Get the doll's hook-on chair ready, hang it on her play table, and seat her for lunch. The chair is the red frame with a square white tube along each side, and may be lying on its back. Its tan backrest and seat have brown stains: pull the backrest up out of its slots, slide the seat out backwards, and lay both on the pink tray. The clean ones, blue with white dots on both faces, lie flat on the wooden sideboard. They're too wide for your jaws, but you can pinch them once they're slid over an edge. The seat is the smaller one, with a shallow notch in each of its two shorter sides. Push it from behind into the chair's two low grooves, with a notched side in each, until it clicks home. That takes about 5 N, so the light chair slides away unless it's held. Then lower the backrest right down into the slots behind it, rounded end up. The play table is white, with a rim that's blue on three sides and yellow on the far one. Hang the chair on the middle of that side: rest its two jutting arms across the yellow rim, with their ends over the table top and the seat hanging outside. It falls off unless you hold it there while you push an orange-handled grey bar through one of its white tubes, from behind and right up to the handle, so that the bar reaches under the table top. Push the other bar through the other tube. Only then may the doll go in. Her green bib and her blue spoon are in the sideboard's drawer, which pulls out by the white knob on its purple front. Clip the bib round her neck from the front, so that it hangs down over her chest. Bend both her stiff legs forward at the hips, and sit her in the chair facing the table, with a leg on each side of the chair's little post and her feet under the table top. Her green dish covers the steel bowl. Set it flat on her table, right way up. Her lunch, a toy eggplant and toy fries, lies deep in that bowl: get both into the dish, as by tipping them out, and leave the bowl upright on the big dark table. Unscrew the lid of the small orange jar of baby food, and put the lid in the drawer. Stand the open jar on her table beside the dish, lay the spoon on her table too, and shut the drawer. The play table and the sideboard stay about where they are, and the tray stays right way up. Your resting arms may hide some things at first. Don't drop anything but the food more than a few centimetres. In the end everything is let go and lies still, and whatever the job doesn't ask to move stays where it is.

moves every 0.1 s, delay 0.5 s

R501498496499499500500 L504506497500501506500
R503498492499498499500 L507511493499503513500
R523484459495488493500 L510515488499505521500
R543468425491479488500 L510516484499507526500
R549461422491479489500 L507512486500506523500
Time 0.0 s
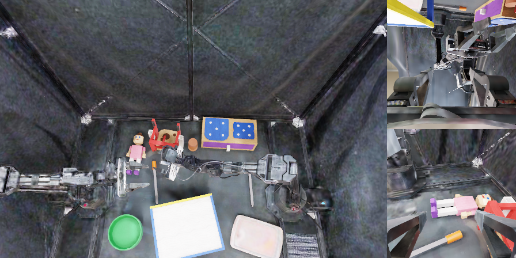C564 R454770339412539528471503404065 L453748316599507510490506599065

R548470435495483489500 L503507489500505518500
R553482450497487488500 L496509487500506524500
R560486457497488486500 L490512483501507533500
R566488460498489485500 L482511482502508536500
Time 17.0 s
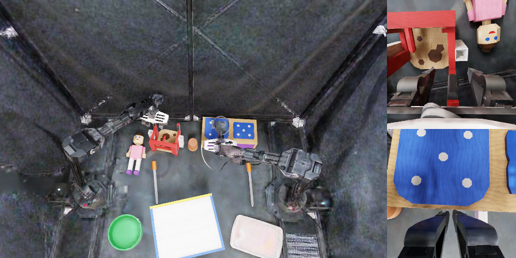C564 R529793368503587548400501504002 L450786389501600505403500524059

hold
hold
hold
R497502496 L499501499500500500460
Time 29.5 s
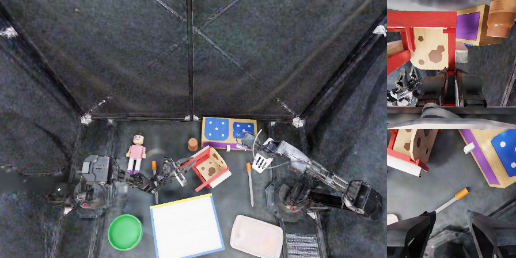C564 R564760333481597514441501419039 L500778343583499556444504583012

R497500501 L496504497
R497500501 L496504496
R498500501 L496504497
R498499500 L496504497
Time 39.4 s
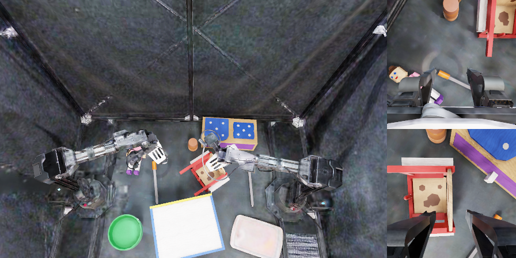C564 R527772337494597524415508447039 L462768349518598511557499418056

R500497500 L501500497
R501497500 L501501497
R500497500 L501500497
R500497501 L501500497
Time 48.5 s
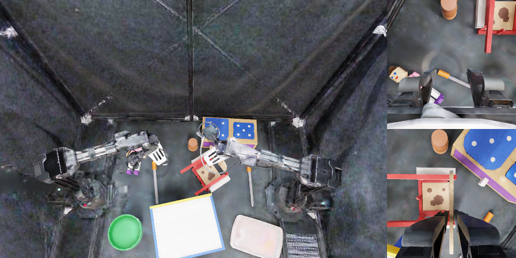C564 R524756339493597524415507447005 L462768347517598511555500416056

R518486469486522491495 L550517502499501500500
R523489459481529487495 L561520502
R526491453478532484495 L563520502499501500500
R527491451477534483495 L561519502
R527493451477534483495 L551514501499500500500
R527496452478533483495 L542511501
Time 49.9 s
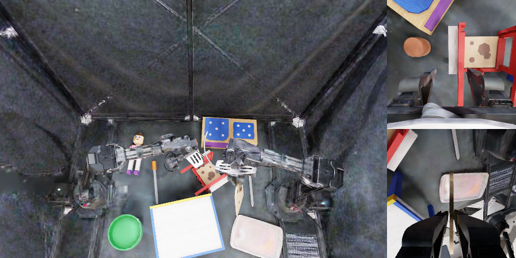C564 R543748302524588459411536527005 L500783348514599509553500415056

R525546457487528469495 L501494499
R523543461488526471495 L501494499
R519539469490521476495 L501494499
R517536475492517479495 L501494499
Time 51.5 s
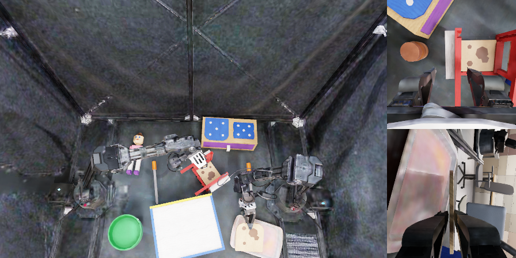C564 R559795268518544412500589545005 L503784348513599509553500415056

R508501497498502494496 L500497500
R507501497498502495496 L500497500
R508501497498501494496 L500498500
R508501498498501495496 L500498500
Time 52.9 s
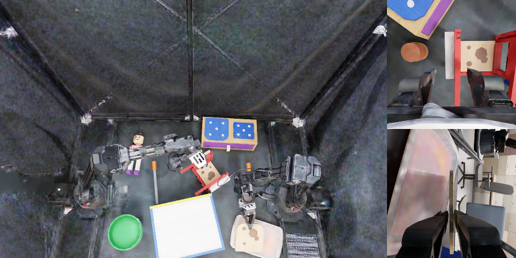C564 R559796268518544412500589545005 L503783348514599509553500415056

R505501499499501496496
R505501498499501496495
R505501498499501496496
R505501498499501496496
R505501498499501496495
R505501498499501496536 L500507501
R505501499499501497536 L501515502
R505501498499501497525 L501521502
R505501498499501497506 L500528502
R505501499499501497500 L499532501499500503500
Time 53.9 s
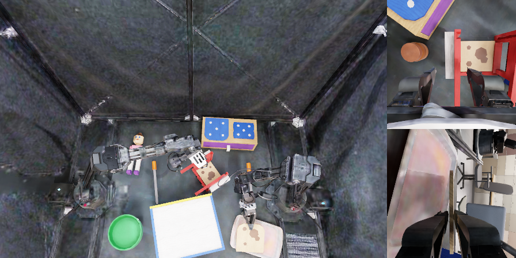C564 R560796267519543412501590544005 L503783348514599509553500415056

R504501499499501497500 L499536502499499504500
R502500509498501497500 L498536502499499504500
R498501519499501497500 L498536503499500503500
R496496526499501497500 L497534503499500503500
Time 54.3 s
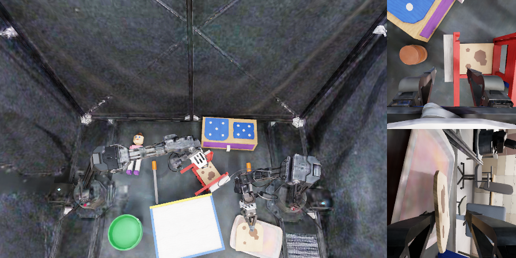C564 R560796267519543412501590544039 L504784348517598510553499415056

R495491528499501497500 L497533504499500503500
R495472527498504498500 L496529504499500504500
R494454526497507499500 L495527503499500504500
R489456539494518503500 L494521504499499503500
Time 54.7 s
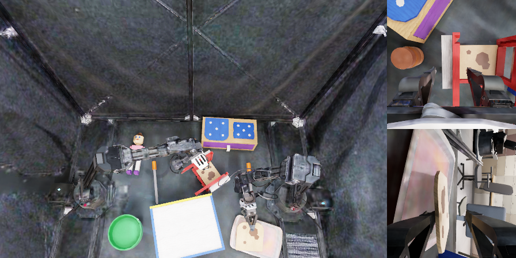C564 R560796269520543412502590544039 L506791348517598509553499415056

R484466552491527505500 L495516503
R480473563488535506500 L494515504499499503500
R479475567487537508500 L493515503499499504500
R479475567487538509495 L493514504500499503500
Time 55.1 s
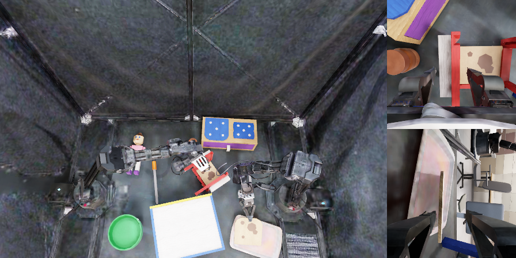C564 R558790278518542411504590543039 L507797348517598509553499415056

R478476568487538509495 L493514504499499503500
R479478566487536508500 L494512504499500503500
R480478564488534508500 L493513503499500503500
R482481556489530507500 L494512503500500503500
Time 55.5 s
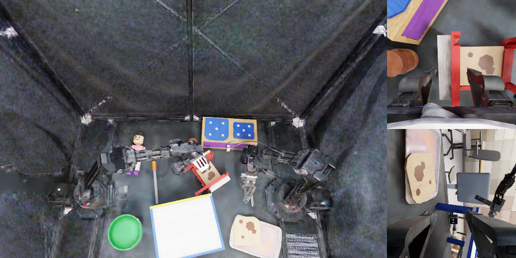C564 R554779294491535407509594534039 L507798349517598509553499415056

R484483551489527507500 L494512503500500503500
R487487541491522505500 L494513502499499503500
R490490535492519504500 L494512502499500503500
R493493528494515503500 L494512502499500503500
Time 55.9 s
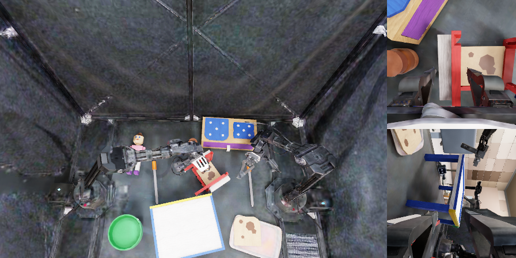C564 R546769321442518420508598516034 L507799349517598509553499415056

R494495522494511503500 L494512502499500503500
R496496517495509502500 L494512502499499503500
R497498515495508501500 L494512503499499503500
R499499511496505500500 L494512503499500503500
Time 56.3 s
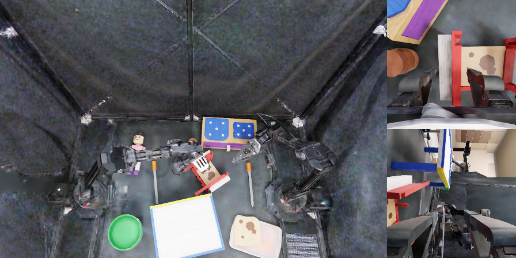C564 R541764337420506440503600505034 L507799349517598509553499415056

R500500507497503500500 L494513503499500503500
R500500505498502500500 L495512503
R500500505498502500500 L494512503
R501501504497502500500 L494512503
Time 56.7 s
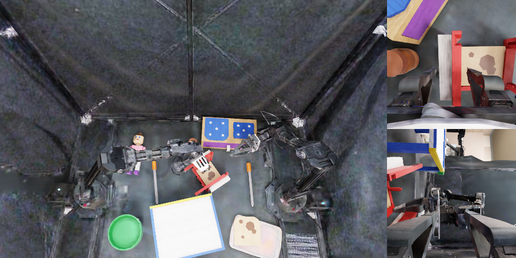C564 R539762342414501449500600502034 L507799349517598509553499415056

R501501504498502500500 L494512503
R501501504 L495512503
R501501503497501500500 L495512503
R501501503497501500500 L495510503
R501501503 L496509502
R501500504497502500500 L496509502
R501500504498502500500 L496510501
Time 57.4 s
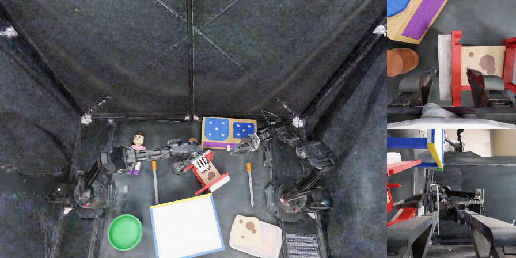C564 R539761344412500452500600501034 L507799349517598509553499415056

R501500504 L496509501
R501501504 L496509502
R501501503 L496507502
R501500503 L496506500
R501501503 L496506501
R501500503 L497505501
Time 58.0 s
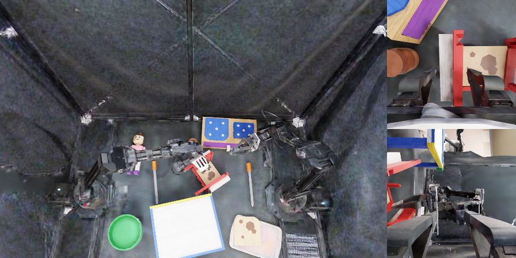C564 R539761344412500452500600501034 L507800349516598509553499415056

R501501503497501500500 L497505501
R501500504 L497505501
R501500503 L497506500
R501500503 L497506500
R501501503 L497505501
R501501503 L498504500
R501501503 L498504500
R501501503 L498504500500500501460
R501501503 L498504500500500501460
R501501503 L498504500500500501460
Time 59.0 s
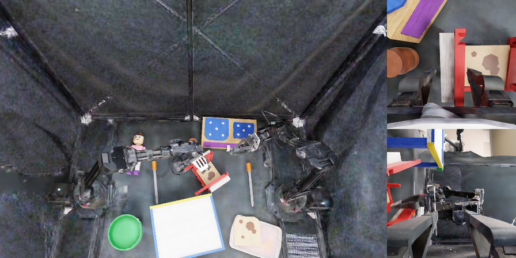C564 R539761344412500452500600501034 L506801349515598509553499415056

R501501503 L498504500500500501472
R500500503 L498504500500500501472
R501500502 L498504500500500501472
R501500502 L498504500
R501500502 L498504499
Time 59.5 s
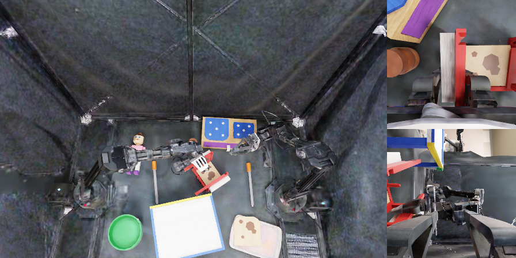C564 R539761344412500452500600500034 L506801349515598509553500415029

R500500502 L498504499
R501500502 L498504500
L498504499
L498504500
L498504499
L498504499
L498504499
L498504499
L498504500
L498503500
L498504499
L498504499
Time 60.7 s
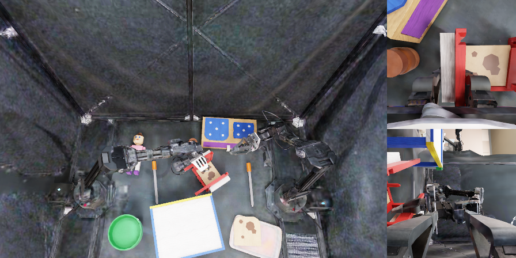C564 R539761345412499453500600499034 L506801349515598509553500415029

L498504500
L498504499
L498504500
L498504499
L499503500
L498504499
L498504499
L498504499
L499503500
L498504499
L498503499
L498504499
L498492499
L498480499
L494466498498500499490
L492452497498501496490
R488506494500501500500 L485437495496502492490
R477511488 L476431493494503489490
R461518478501501500500 L471438490495503492490
R450523472501502500500 L470446487498504494490
R450524471 L474462484501505498490
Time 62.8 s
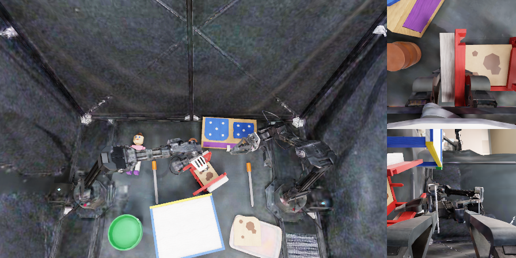C564 R539761345412499453500600498034 L503799349511599507553500415029

R453523474500502500500 L478471482504505500490
R462518479 L484480484505504501490
R469515483 L489483485505504501490
R476511487500501500500 L492486488504503500490
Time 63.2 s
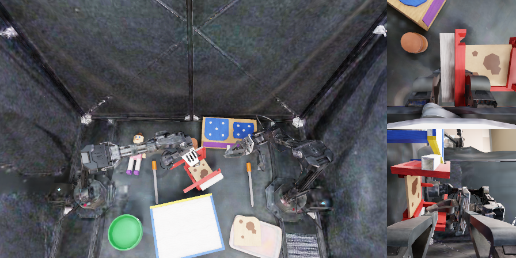C564 R530765342411499455499600499034 L495780347518598501550492414029

R481508491 L493487491504502500490
R485505493 L497488494
R487502495 L499490497
R491501496 L501491497
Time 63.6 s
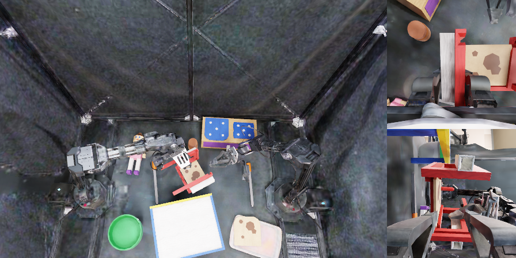C564 R515773334410499457499600498034 L487773343516599504545496411029

R495499498 L501491497
R497498500 L501491497
R497498500 L502491497
R497499499 L502491497
